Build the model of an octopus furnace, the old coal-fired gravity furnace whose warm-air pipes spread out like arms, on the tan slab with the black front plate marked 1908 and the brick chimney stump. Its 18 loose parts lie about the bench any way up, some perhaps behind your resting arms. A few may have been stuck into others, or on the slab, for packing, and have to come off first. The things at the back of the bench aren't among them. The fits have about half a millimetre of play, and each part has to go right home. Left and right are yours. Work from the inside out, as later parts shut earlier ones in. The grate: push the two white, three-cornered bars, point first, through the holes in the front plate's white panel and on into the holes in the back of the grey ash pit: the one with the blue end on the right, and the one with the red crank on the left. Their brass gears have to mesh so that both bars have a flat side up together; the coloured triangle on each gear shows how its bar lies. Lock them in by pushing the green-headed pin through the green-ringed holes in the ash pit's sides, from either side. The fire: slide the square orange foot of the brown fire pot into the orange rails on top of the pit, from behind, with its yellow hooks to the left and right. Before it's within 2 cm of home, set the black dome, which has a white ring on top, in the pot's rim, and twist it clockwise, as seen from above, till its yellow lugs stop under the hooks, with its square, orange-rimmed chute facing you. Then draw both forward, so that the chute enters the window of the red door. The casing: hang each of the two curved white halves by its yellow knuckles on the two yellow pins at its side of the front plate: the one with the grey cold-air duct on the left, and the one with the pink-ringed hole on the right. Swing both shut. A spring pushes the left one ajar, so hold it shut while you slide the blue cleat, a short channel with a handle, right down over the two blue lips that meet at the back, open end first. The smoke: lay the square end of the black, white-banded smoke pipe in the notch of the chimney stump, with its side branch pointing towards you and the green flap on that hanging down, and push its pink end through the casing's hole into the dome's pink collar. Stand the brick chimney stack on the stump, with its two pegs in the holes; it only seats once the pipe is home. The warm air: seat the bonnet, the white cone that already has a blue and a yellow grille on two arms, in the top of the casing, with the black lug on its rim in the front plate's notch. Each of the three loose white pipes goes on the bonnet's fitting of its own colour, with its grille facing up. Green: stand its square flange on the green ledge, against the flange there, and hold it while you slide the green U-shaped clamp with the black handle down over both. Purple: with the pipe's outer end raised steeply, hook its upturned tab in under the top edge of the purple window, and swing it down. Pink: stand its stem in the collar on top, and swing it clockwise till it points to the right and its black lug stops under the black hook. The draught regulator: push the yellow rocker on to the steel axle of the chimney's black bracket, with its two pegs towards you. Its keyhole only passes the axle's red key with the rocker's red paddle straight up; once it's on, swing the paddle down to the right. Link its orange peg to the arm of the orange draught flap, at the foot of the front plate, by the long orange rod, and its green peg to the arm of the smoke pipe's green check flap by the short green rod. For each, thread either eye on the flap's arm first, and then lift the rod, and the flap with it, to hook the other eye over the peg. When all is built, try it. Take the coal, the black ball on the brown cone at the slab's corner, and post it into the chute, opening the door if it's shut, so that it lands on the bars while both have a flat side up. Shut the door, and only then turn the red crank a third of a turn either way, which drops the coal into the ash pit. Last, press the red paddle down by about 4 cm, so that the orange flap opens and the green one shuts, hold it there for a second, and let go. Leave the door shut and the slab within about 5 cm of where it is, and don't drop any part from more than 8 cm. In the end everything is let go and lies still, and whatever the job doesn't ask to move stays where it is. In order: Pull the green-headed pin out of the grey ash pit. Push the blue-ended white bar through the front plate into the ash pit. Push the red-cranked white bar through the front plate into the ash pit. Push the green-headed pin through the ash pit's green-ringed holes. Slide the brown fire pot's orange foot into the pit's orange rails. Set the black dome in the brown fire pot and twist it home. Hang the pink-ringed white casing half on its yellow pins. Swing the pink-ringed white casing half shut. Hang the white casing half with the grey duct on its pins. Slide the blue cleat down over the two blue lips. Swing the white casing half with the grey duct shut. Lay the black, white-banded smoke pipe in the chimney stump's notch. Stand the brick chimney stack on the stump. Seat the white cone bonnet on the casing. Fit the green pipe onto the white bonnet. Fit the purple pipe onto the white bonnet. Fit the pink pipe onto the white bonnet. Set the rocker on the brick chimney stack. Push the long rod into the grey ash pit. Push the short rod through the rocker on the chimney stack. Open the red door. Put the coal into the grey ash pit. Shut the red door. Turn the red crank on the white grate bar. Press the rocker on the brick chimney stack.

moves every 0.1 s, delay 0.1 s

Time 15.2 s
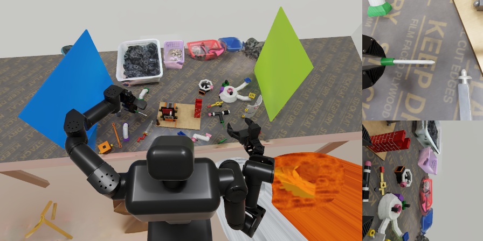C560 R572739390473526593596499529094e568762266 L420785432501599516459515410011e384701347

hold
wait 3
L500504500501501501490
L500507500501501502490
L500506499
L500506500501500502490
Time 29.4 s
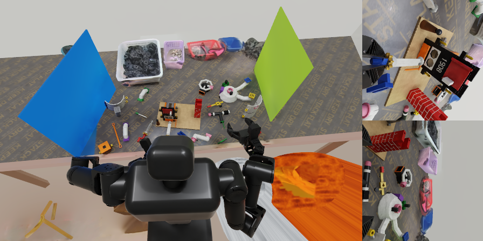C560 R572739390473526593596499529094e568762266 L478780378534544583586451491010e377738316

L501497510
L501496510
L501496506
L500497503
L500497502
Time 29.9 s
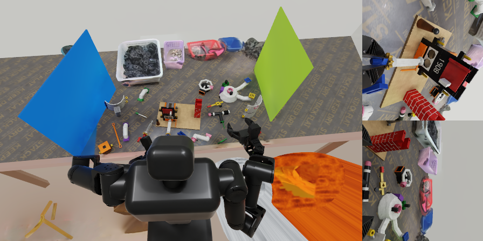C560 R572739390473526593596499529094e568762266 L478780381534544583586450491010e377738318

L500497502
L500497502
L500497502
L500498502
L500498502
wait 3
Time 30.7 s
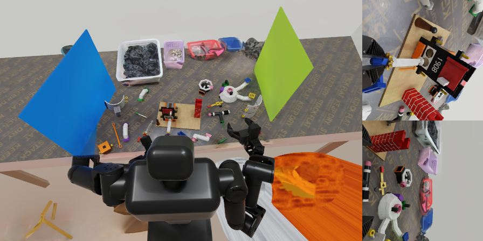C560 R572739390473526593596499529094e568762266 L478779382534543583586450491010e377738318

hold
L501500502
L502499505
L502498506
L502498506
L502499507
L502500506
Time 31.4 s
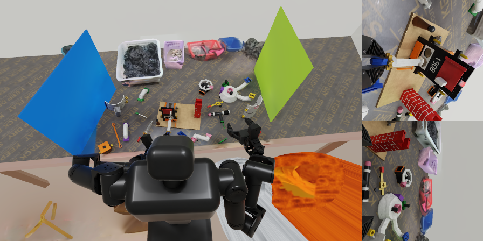C560 R572739390473526593596499529094e568762266 L478779384534544583586450491010e378738319

L501500504
hold
hold
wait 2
L501499500499501501490
L501499501
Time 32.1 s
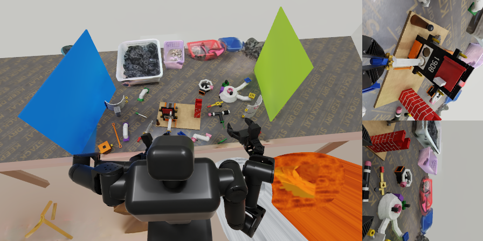C560 R572739390473526593596499529094e568762266 L479779386534544583586450491010e378738320

L501497501
hold
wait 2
L499500501499501500490
L498500503
L498499505
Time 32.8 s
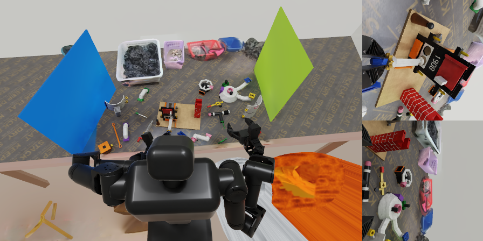C560 R572739390473526593596499529094e568762266 L479779386535545582586450490010e378737320

L499500505
L499501505
L500501506
L500501505
L501500505
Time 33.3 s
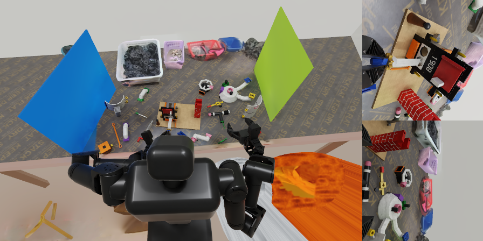C560 R572739390473526593596499529094e568762266 L479778388535545582586450490010e378736321

L501500505
L501500505
L500501506
L501501507
L501500507
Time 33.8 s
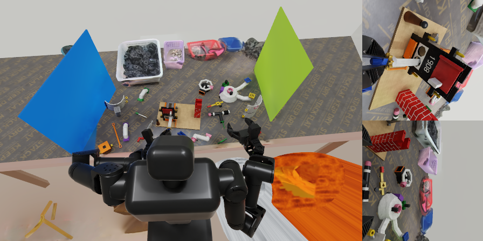C560 R572739390473526593596499529094e568762266 L479779391535545582586450490010e378736322

L501500507
L501500508
L501500507
L501500507
L501501507
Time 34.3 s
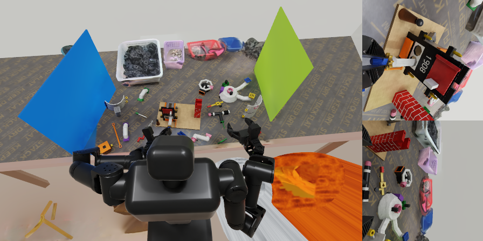C560 R572739390473526593596499529094e568762266 L480779394535545582586450490010e379736324

L500500507
L500500507
L501500508
L501500507
L501500507
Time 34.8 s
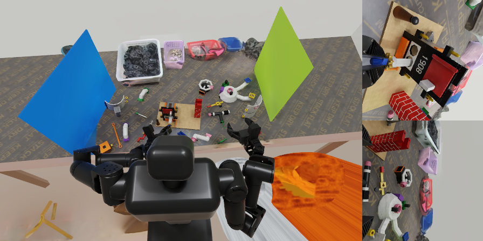C560 R572739390473526593596499529094e568762266 L480778398535545582586450490010e380736325

L501501508
L501500507
L500500507
L501500508
L501500508e502503499
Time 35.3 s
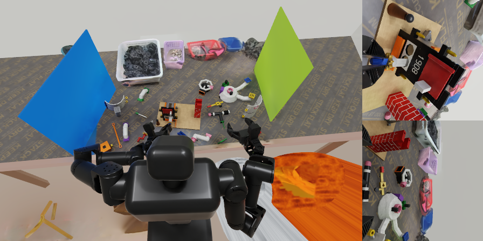C560 R572739390473526593596499529094e568762266 L480779401535545582586450490010e380736326

L501500507e502503499
L500502506
L501502506
L501500507
L501500507
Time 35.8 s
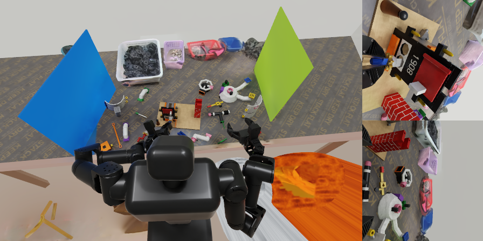C560 R572739390473526593596499529094e568762266 L481779404535545582586450490010e381736327

L500500504
hold
hold
hold
L500501502
L500501503
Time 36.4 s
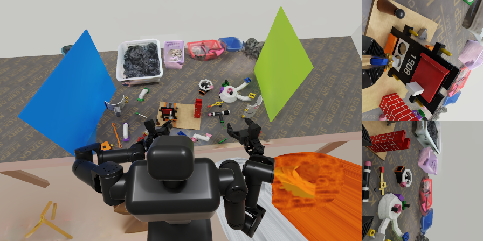C560 R572739390473526593596499529094e568762266 L481779405535545582586450490010e382736328

L501500504500501500490
L501500504
L500500505
L500500505
L500500505
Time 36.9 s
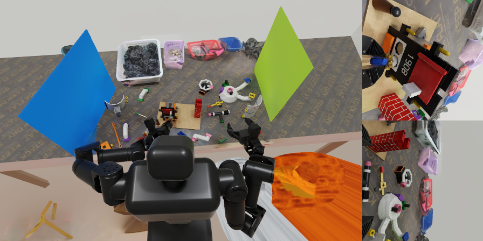C560 R572739390473526593596499529094e568762266 L481779407536545582586450489010e382736328

L501500505
L501500504
L501500504
L501500505
L501500505
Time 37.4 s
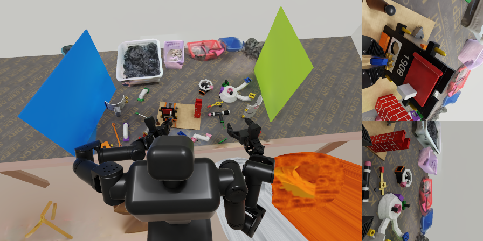C560 R572739390473526593596499529094e568762266 L481779410536545582586450490010e382735329

L501500503
L500500500
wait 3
L500500499500500500516
L500500499500500500516
L499500500500500500514
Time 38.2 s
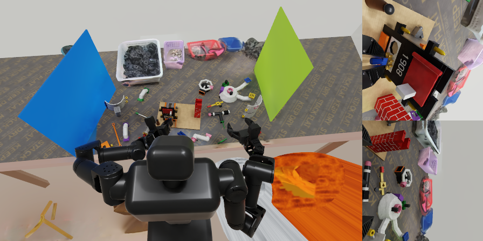C560 R572739390473526593596499529094e568762266 L481778410536545582586450489015e382735330

L499501499499500500506
hold
hold
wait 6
L498497495
L496494489
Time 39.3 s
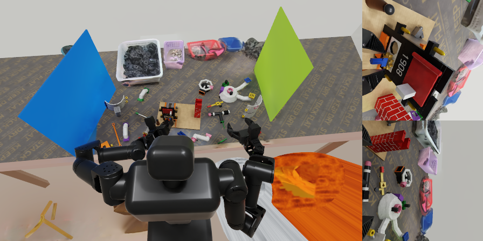C560 R572739390473526593596499529094e568762266 L481778409536545582586450490025e382735329

L496494487
L497496488
L497497490
L499499494
L499500495
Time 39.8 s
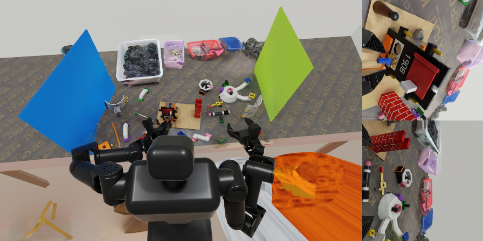C560 R572739390473526593596499529094e568762266 L479775405536545582586450489025e379733327

L498499493
L497498492
L498498492
L499499494
L500500497
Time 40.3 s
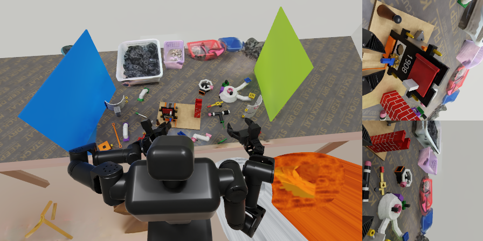C560 R572739390473526593596499529094e568762266 L478774402536545582586450489025e378732325

hold
hold
hold
L498501498502507503523
L495502497505514507523
L491501499506516509518
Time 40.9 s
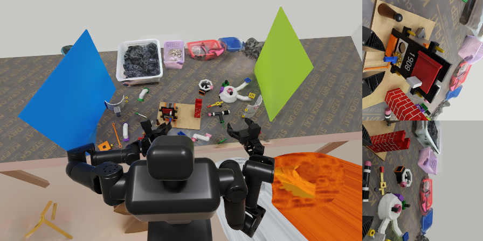C560 R572739390473526593596499529094e568762266 L478774401541544580586453482036e375730324

L492500500505516508507
L492500501505516508500
L491501501506516509500
L491501501506515509500
L491501500506515508500
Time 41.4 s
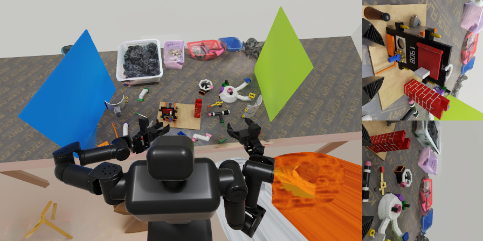C560 R572739390473526593596499529094e568762266 L475774399558544569582469452048e368719319

L491501500506516508500
L490502501505516509500
L491501502505515509500
L491499502506515508500
L491499501506516508500
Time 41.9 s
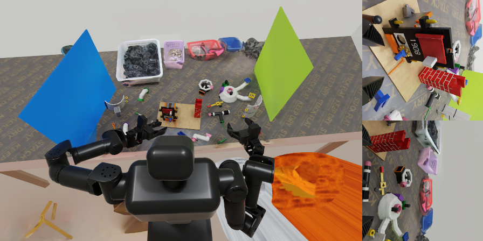C560 R572739390473526593596499529094e568762266 L472775398571547552564487424048e366713317

L490500502506516509500
L491500503506515508500
L491500502506515508500e500500501
L491501501505516508500
L492501501505516508500
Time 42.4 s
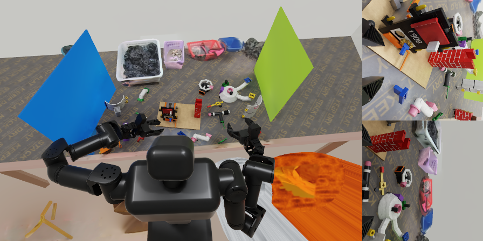C560 R572739390473526593596499529094e568762266 L469775397577552536541502409048e365711318

L493501501506515508500
L494499501506516508500
L494500501505516508500
L493500501505516508500
L493501500506516508500
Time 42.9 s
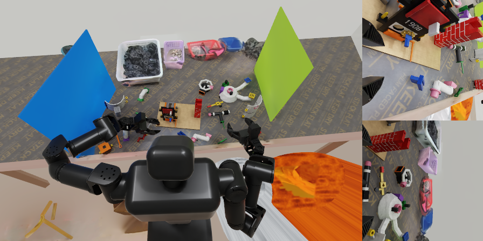C560 R572739390473526593596499529094e568762266 L465776396577561518511515402048e366710321

L494501501506516508500
L494501500505516507500
L494500500505516507500
L493501500505516508500
L494501500505516508500
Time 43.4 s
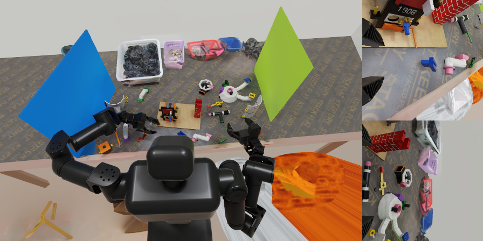C560 R572739390473526593596499529094e568762266 L461777394570571501475525406048e369710327

L493501501506516508500e507504512
L493501500506516508500e508505512
L494500500505516507500
L494501500505517508500
L494500501506517508500
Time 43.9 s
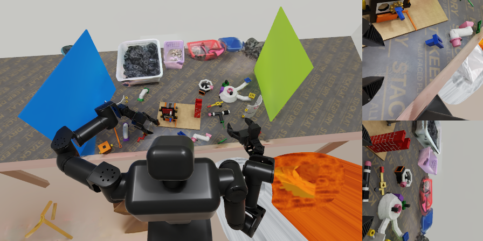C560 R572739390473526593596499529094e568762266 L457778393557581489445528422048e373710332

L494500501505516508500
L493501500505516508500
L494501500506516508500
L494501500505516508500
L494500500505517508500
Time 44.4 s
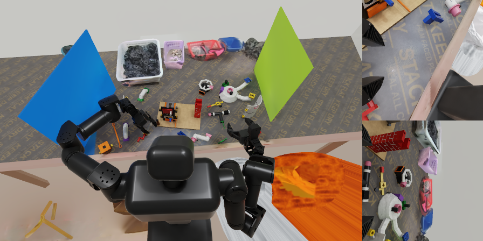C560 R572739390473526593596499529094e568762266 L454778392543589483423526442048e377710338

L493501501505517508500
L493501500505516508500
L493501500506516508500
L494500500506517508500
L494500500505517508500e510502510
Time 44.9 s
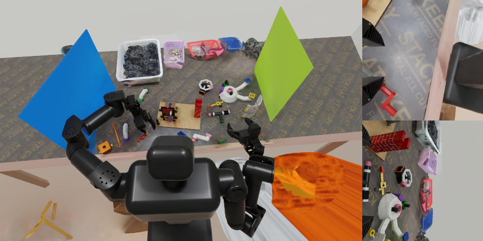C560 R572739390473526593596499529094e568762266 L450779392522596482405517475048e383708345

L494501500505516508500e510502509
L495501500505516508500
L494500499505517508500
L494500500505517508500
L493501500506516508500
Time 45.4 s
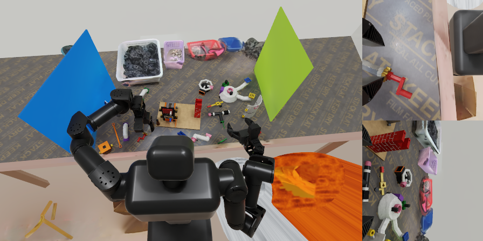C560 R572739390473526593596499529094e568762266 L447779391505599487400506503048e387708348

L494500499506517508500
L494500498505517508500
L495500499505517508500
L495500499505517508500
L498500500503510505500e504491505
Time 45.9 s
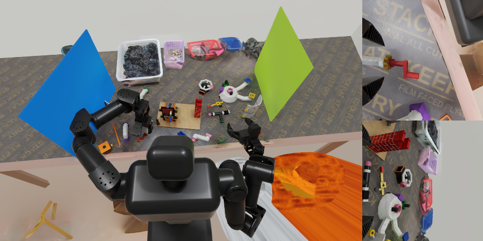C560 R572739390473526593596499529094e568762266 L442779391489599498406490532048e389706351

L500500500501503502500e502492503
hold
hold
hold
L501510501502501502500
L500518502504501504500
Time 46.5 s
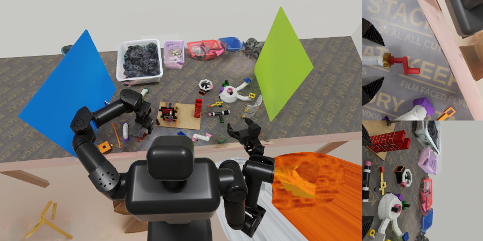C560 R572739390473526593596499529094e568762266 L442780391485599502408485536048e390704352

L502519499503500503500
L502513499502500502500
L501511499
L500510499
L499509500e501500501
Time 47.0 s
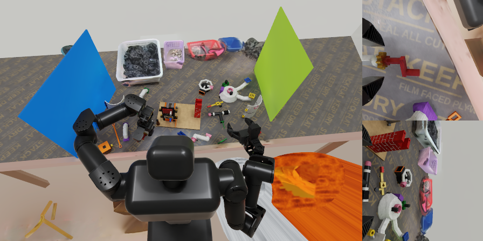C560 R572739390473526593596499529094e568762266 L442788391481598506409480536048e391708352

L499507501e501499501
L498506501
L499507501
L499508500
L499506500
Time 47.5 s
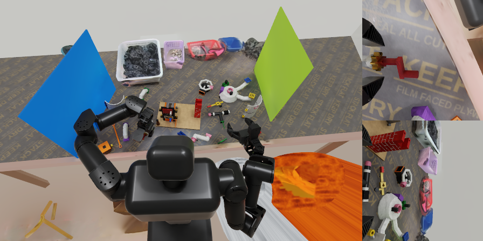C560 R572739390473526593596499529094e568762266 L441791392481598507409480536048e391708352

L500503500
hold
hold
hold
L500501500500500500460
L500500500500500500460
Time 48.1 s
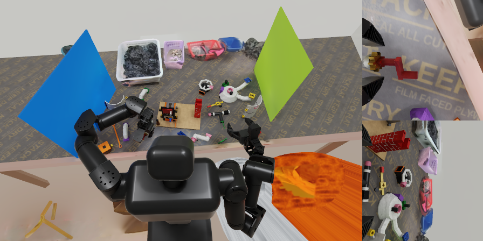C560 R572739390473526593596499529094e568762266 L441792392481598506409480536044e391709352

L500500500500500500461
L500500500500500500471
L500500500500500500471
L500500500500500500470
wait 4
R485499496503495499460 L502486500499499498490
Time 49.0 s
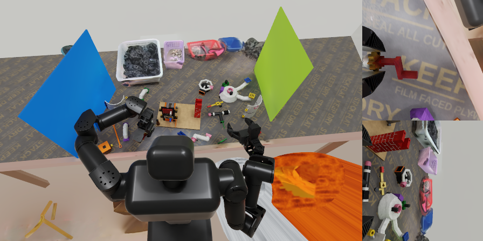C560 R572739390473526593596499529094e568761264 L441792392481598506409480536030e391708352

R470498492506491499460 L504472499499497496490
R467502490506490500460 L503467503501497496490
R467502490506490499460e508478466 L506477502500495493490
R466503490506490499471e516474468 L508486501499493490490
R467505489505490499481 L507491500499492490490
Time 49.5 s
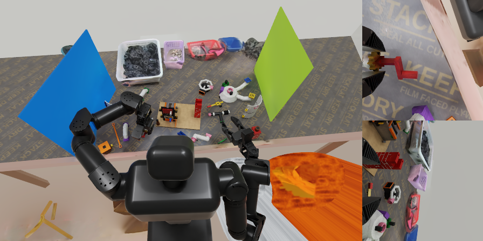C560 R556737386457515589589491544039e568756253 L444781391492600502405492530030e388705350

R467503489505490499492 L508492499498492490490
R464502489506489499500e517483487 L509492498498493489490
R466501491506490499500e525481491 L508492500498493490490
R467504490505489499500 L508492499498493490490
R466502489507489499500 L509492499498492489490
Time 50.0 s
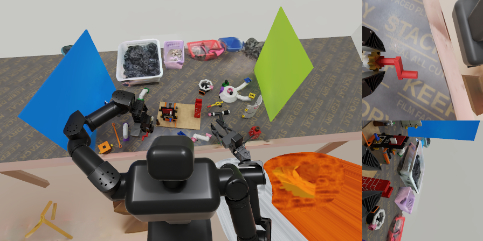C560 R541736382444506582581483556031e574748247 L449778390508600498402508519030e384705346

R467501490506490499500e518493503 L507492499498492490490
R466501490506490499500e522493507 L508492499498493490490
R465501489507489498500 L509491499498493489490
R467501491506490499500 L508492499498493490490
R467499491506490499500 L508492498498493490490
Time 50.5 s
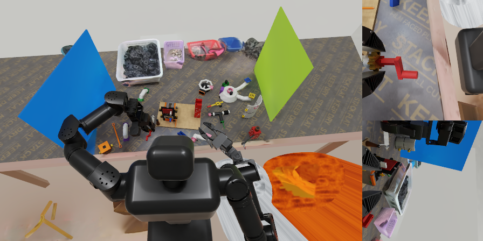C560 R524736378430499571569473567031e581747250 L453774390527596496404527505030e379706342

R465499490507489499500 L510491498498492489490
R467499490507489499500 L508492499498493490490
R467499491507490499500 L508492498498493490490
R465499490507489499500 L509491498498492489490
R467499490507489499500 L508492498498493490490
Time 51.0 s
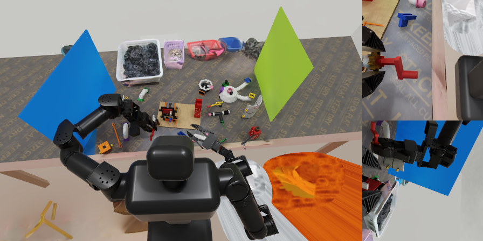C560 R507735373418493557555462575031e583751257 L458770389545589497411545491030e375707337

R482500495504494499500 L510491498497492488490
R494500499 L512488498497490485490
L512488498497489485490
L512489497496490485490
L513489497496490485490
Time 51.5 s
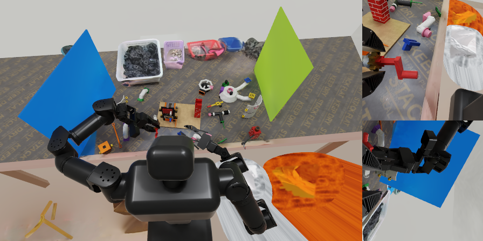C560 R500735372414491550549458577031e584754262 L465765388566575501428564474030e371709329

L512489498496489485490
L513488496497489484490
L513488496497490485490
L513488496496490485490
L513488497496490485490
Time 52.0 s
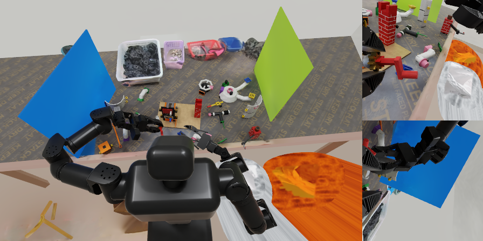C560 R500735371414491550549458577031e584754262 L472759387583555511454578457030e367711321

L512489496496490485490
L513489496496490485490e496507484
L513490495496489485490e497507485
L513489495496489484490
L513489495496490484490
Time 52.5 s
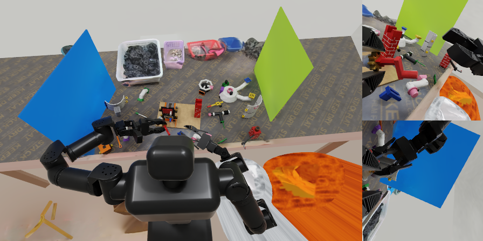C560 R500735371414491550549458577031e584754262 L478752387592531526487583446030e365713315

L513490496496490485490
L513490495496490485490
L513489495496490485490
L512490495496491486490
L512491495497493488490
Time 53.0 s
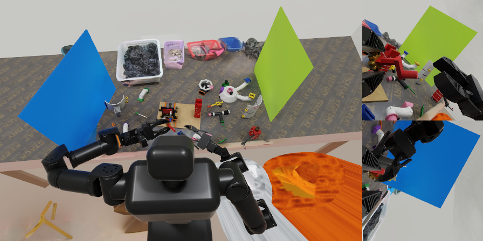C560 R500735371414491550549458577031e584754262 L484747386590508543521578441030e365716312

L510493495498495490490
L506496496499498495490
L505497497499498496490
L505495499499497494490
L507494497498497494490
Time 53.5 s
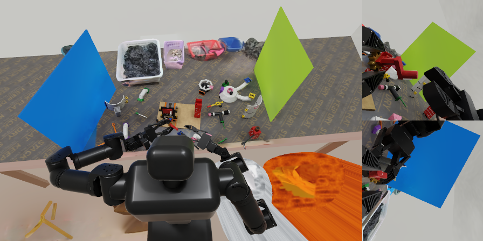C560 R500735371414491550549458577031e584754262 L487744386587498550536572441030e366719312

L506495497498496494490
L507494497499496494490
L506496497499498495490
L503497497
L501498498
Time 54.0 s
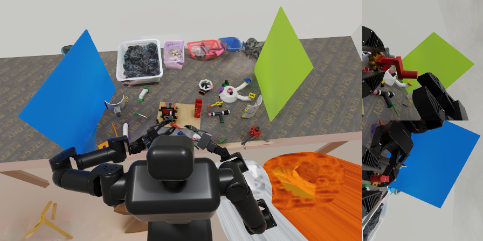C560 R500735371414491550549458577031e584754263 L489742385583491555546567441030e367722313

hold
hold
R491499504
R483498507
R482496507501501500500
R488496505
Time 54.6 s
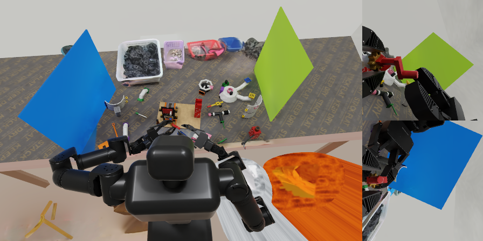C560 R496735373414492550548458577031e583756265 L489742385583491555546567441030e367722313

R490497504
R491497504
R492498504501500500500
R494498503
R495499503
